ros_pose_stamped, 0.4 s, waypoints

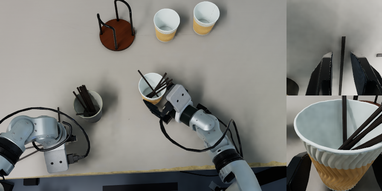R 379 -44 39, 60 76 -26, 79 -62 0, 62. L 251 199 12, 3 2 -100, -18 98 1, 21. Camera 65 -18 939, 32 0 -95, 1 -100 0
right_pose: {position: {x: 0.3792, y: -0.0436, z: 0.0393}, orientation: {x: -0.713, y: -0.346, z: -0.548, w: 0.266}}
right_gripper: {position: 0.0619}
left_pose: {position: {x: 0.2513, y: 0.1991, z: 0.0124}, orientation: {x: -0.091, y: 0.996, z: 0.009, w: 0.015}}
left_gripper: {position: 0.0211}

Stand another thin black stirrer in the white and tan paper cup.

right_pose: {position: {x: 0.3794, y: -0.0438, z: 0.0395}, orientation: {x: -0.712, y: -0.344, z: -0.548, w: 0.273}}
right_gripper: {position: 0.0593}
left_pose: {position: {x: 0.2503, y: 0.1984, z: 0.0113}, orientation: {x: -0.091, y: 0.996, z: 0.003, w: 0.011}}
left_gripper: {position: 0.0000}
